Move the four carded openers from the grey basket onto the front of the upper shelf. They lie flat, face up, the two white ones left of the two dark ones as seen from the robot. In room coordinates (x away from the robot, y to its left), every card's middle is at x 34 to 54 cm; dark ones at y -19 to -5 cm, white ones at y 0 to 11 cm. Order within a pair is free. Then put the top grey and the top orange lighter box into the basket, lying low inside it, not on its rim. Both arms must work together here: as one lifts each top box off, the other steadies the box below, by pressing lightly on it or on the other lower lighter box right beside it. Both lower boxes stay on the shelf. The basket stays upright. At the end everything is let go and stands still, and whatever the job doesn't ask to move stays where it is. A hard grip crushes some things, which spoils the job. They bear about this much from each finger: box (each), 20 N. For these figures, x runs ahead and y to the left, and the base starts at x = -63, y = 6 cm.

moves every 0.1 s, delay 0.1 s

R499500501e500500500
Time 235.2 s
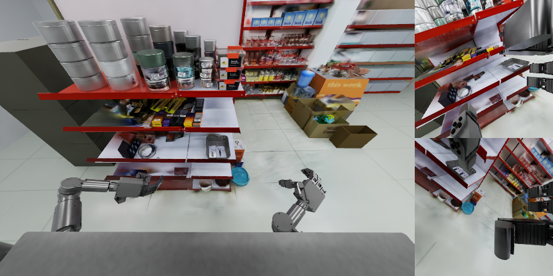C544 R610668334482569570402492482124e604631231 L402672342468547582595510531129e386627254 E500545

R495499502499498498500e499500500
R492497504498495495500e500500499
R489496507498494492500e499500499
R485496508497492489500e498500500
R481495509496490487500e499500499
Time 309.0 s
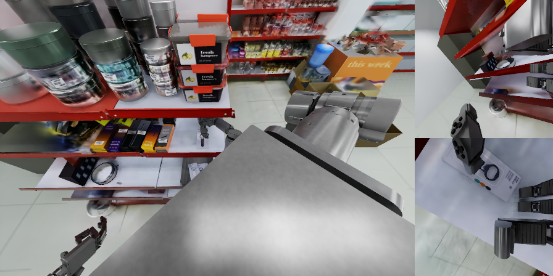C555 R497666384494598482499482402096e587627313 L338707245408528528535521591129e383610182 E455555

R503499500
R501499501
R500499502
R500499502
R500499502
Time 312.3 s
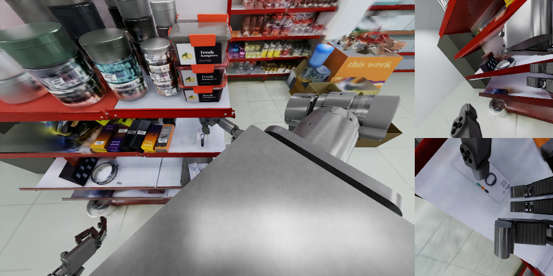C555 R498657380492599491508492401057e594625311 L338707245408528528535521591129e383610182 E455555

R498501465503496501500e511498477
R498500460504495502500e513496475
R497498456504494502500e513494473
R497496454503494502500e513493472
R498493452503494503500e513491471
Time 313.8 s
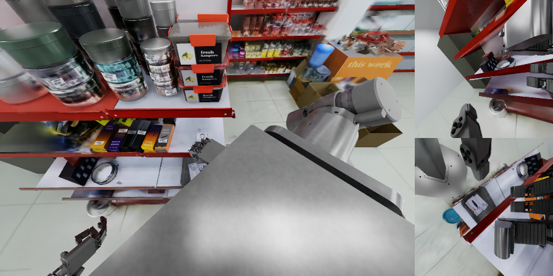C555 R493646317479598500536508407057e610612274 L338707245408528528535521591129e383610183 E455555

R500498497e501498498
hold
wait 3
R499501498e500501502
R497507495e498503504
R494516492500498500500e495505506
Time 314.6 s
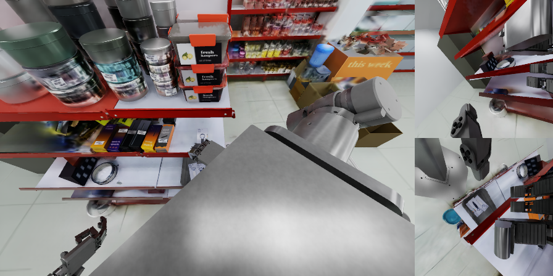C555 R493646315479598500537508407057e610612273 L338707245408528528535521591129e383610183 E455555

R491524488e493508508
R490530486500498499500e489510509
R490534486500498499500e487511511
R491538487501498499500e485513513
R492541489501497500500e484513515
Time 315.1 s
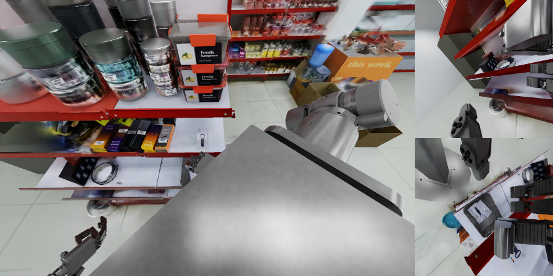C555 R488661307480598498541506409057e605617278 L338707245408528528535521591129e383610183 E455555

R493543492501497500500e483513516
R495543494501497499500e481512517
R498542496501497500500e481511517
R500538501e481510517
R502535503501498500500e482509516
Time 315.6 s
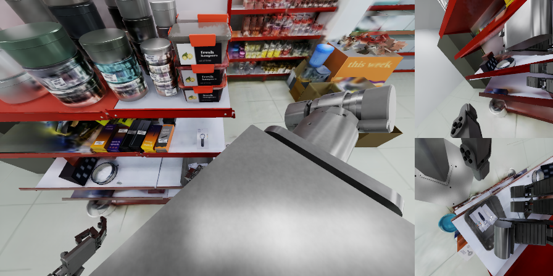C555 R486685303479598497545507411058e596624287 L338707245408528528535521591129e383610183 E455555

R503532505501497500500e483507516
R504527506e484506514
R504522506500498501500e486504512
R503517505e489503510
R503512505e491502508
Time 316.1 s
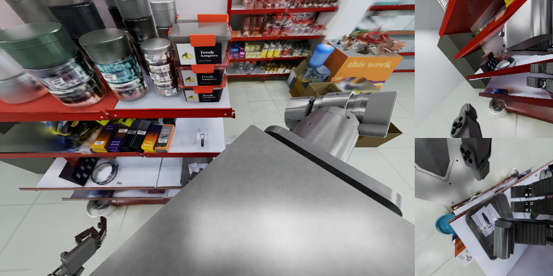C555 R488701305479598497549508413058e588627294 L338707245408528528535521591129e383610183 E455555

R501506503500499500500e495501505
Re499500502
hold
hold
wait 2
R504504502500499500540 L500506500
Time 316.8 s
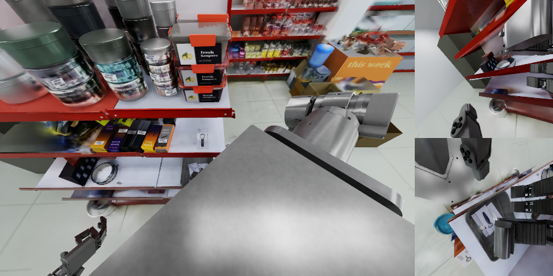C555 R488703307479598497549508413058e586628297 L338707245408528528535521591129e383611183 E455555

R508509503500498500540 L500512500
R509512504500499500540 L500515500
R509512504500499500527e508514518 L500515500
R509512504500498500511e507514522 L500515500
R509512505 L500514500
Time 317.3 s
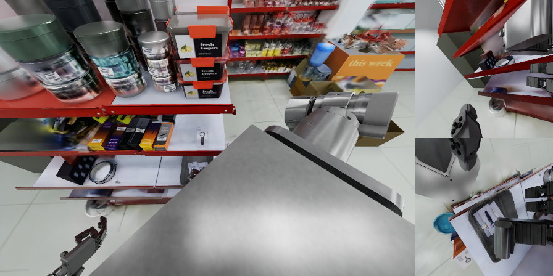C554 R492703310478598496552508415120e590630304 L338709246408528528534521591129e383612184 E455555

R505507503 L500509500
R506508503501499500500 L500509500
R508510504500498500500e508510514 L500513500
R509512505e509512516 L500515500
R509512505500498500500 L500515500
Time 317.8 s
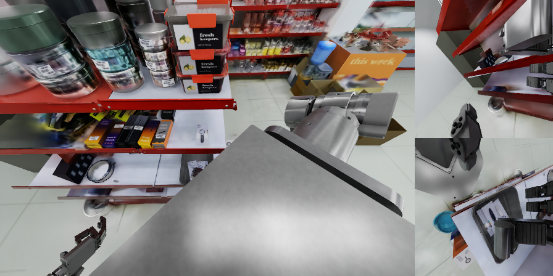C555 R498702315479598496553508416121e596628311 L339709251408528529535521591129e385612188 E455555

R509511504 L500515500
R509511505500498500500 L500515500
R505508502 L500509500
R505508503 L500509500
R508509504500499500500 L500512500
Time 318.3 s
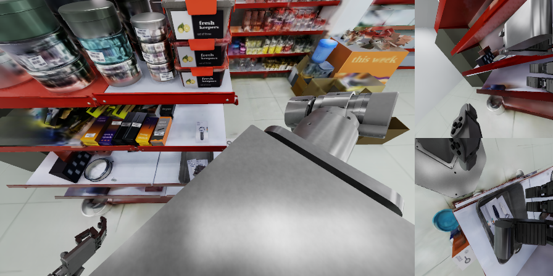C555 R498699309479598495557508418121e597626309 L337708238408528527533522592129e384611177 E455555

R509512504 L500515500
R509512504501498500500 L500515500
R508512504 L500515500
R509511505500498499500 L500515500
R506507503 L500509500
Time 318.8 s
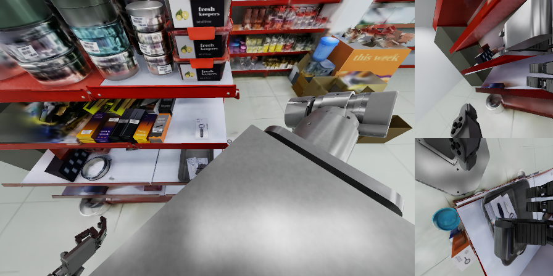C554 R501696315479598495559509419121e599623316 L334707245408528528534521591129e380610182 E455555

R502506506 L500509500
R500506511500498500500 L500513500
R500507513 L500516500
R501507513500498499500 L500515500
R501508512499498499500 L500515500
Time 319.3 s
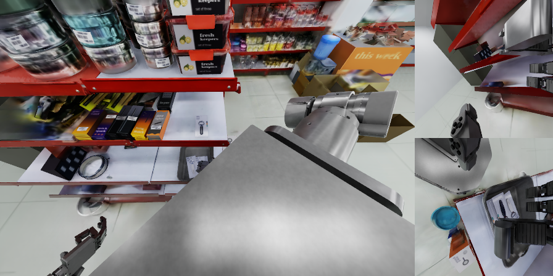C555 R503699317479598494562508422121e603626320 L336713242408528527534521592129e382617180 E455555

R501508513500498499500 L500515500
R500507513500498499500 L500515500
R501507512500498499500 L500515500
R501507513500498499500 L500515500
R501507512500498499500 L500514500
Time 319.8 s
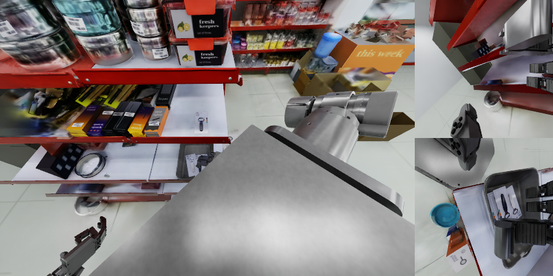C554 R507690328481598493564506423121e610617331 L338708248408528528535521591129e384611186 E455555

R501506511500498499500 L500513500
R500506510 L500512500
R500505508500499500500 L500510500
R501505507500498500500 L500509500
R501505508 L500509500
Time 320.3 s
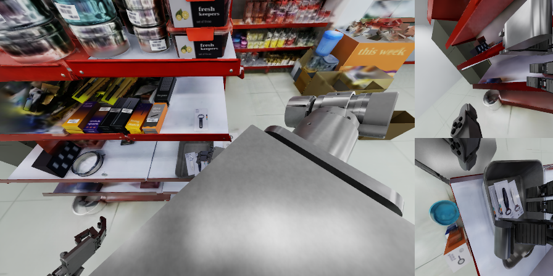C554 R504687331483598492566506425121e608613334 L336708245408528528535521591129e381611182 E455555

R500504507500499499500 L500509500
R500503506 L500508500
R500503505 L500507500
R500503505500499500500 L500506500
R500503504 L500505500
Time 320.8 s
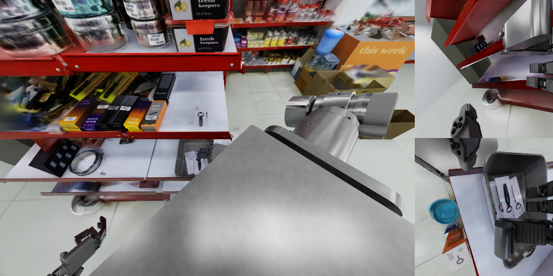C554 R505682335483598491567505426121e610609339 L336706246408528528535522591129e382609184 E455555

R500503504 L501505500
R500503504500499499500 L500505500
R500502503 L500504501
R500502503 L500504500
R500501503 L500503500
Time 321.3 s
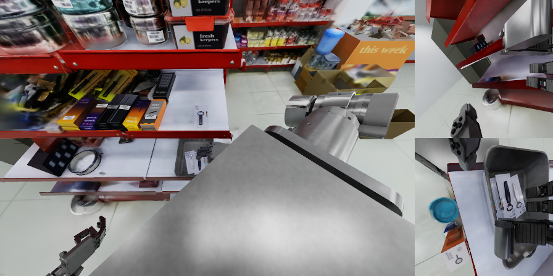C554 R511685338484598491568504427121e616611342 L341710247408528528534522591129e387613185 E455555

R501501502 L500504500
R500502502 L500504500
R500502502500499500500 L500503500
R500502502 L500503500
R500501503 L500503500
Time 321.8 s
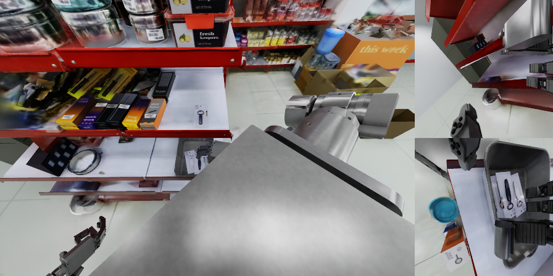C554 R511685339484598491569504428121e616610343 L341710247408528528534522591129e387613185 E455555

R500501503 L500503500
R500502502 L500503500
R500502502 L500503500
R500502502499499500500 L500504500
R500502502 L500503501
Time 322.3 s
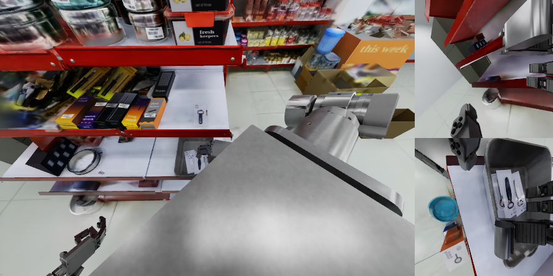C554 R511684340484598491569504428121e616609344 L341710247408528528534522591129e387613185 E455555

L500502501
hold
hold
hold
hold
